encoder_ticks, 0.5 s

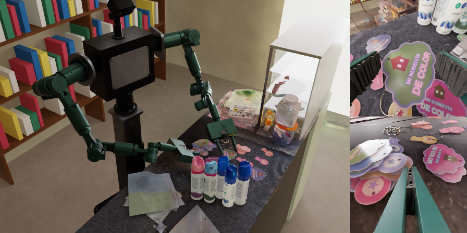R joints -66 94 48 -56 56 25 -50, 419 144 28, 26 82 -51, 95 -30 0, 0. L joints 70 78 -53 -91 10 52 -38, 561 231 90, 77 -31 -56, -39 -92 -2, 74. Torso joints 213. Base. Camera 1413 -944 1281, -60 56 -56, 68 73 0
1300,3122,2593,1411,2689,2333,1480,0,2848,2938,1442,1011,2164,2642,1620,74,213,0,0,2048

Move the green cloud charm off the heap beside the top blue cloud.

1299,3119,2594,1410,2686,2334,1484,0,2689,3015,1425,1307,2106,2551,1669,71,213,0,0,2048
